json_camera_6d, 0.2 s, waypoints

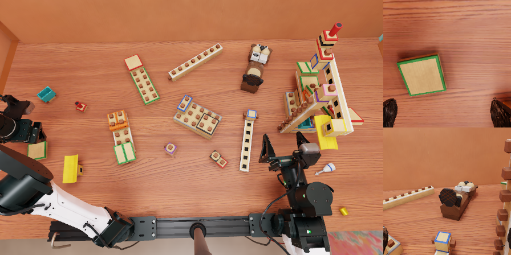R 262 29 635, -11 -92 38, 99 -6 13, 96. L -524 33 718, -2 32 95, 100 1 1, 82. Camera 796, 0 -34 -94
{"right": {"position": [0.262, 0.029, 0.635], "rotation": [0.095, -0.387, -0.917, 0.989, -0.065, 0.130], "gripper": 0.096}, "left": {"position": [-0.524, 0.033, 0.718], "rotation": [0.003, -0.949, 0.315, 1.000, 0.008, 0.015], "gripper": 0.082}}

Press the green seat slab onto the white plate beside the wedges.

{"right": {"position": [0.262, 0.029, 0.635], "rotation": [0.097, -0.387, -0.917, 0.989, -0.065, 0.132], "gripper": 0.096}, "left": {"position": [-0.555, 0.052, 0.729], "rotation": [-0.163, -0.931, 0.326, 0.987, -0.152, 0.060], "gripper": 0.084}}
